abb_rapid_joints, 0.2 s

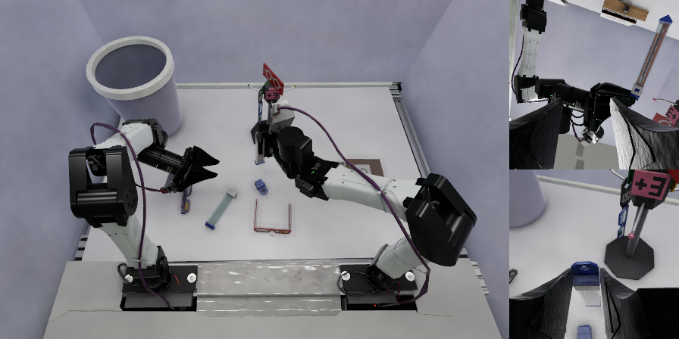R joints 49 91 56 24 24 10, 367 15 214, 90 40 -19, 39 -92 -8, 28. L joints 2 105 69 -79 59 -81, 268 156 174, -18 -87 -46, 95 -3 -30, 50. Camera -112 42 851, 49 0 -87, -1 -100 0
T_ROB_R: MoveAbsJ [48.6,91.3,56.4,23.8,24.0,9.9], vmax, fine, tool0;
T_ROB_R: g_MoveTo 28.5;
T_ROB_L: MoveAbsJ [2.5,105.2,68.6,-78.9,59.3,-81.2], vmax, fine, tool0;
T_ROB_L: g_MoveTo 49.6;

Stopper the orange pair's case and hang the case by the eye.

T_ROB_R: MoveAbsJ [49.6,96.0,58.8,24.4,36.8,11.4], vmax, fine, tool0;
T_ROB_R: g_MoveTo 0.0;
T_ROB_L: g_MoveTo 49.8;
